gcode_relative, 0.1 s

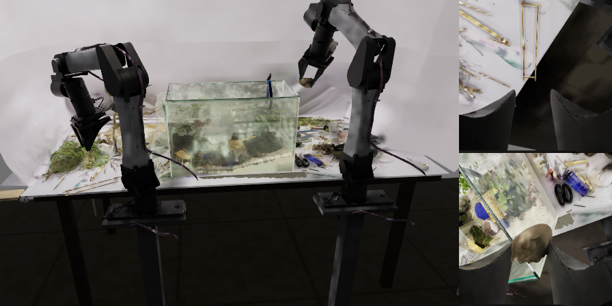R 284 -222 304, 41 5 -91, -52 -81 -28, 40. L 171 498 148, 5 -21 -98, -85 -52 7, 42. Camera -911 157 578, 91 -9 -40, -10 -100 0

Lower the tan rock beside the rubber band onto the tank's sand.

T1 G91 G1 X0.0 Y13.2 Z1.5 A-0.3 B-0.5 C2.4 S0.0
T2 G91 G1 X0.0 Y0.0 Z0.0 A0.0 B0.0 C0.0 S42.3
